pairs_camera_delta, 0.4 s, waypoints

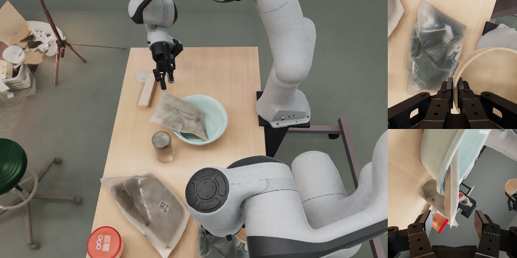R -104 -180 1175, 19 95 -25, 55 -31 -77, 51. L 93 240 736, 22 45 86, 95 -31 -8, 5. Camera 1053, 0 -51 -86

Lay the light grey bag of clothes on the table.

R: position x=-3 y=+2 z=+4 rotation rx=+0.9 ry=-0.4 rz=-0.2 grip=+1 | L: position x=+0 y=+0 z=+0 grip=-5
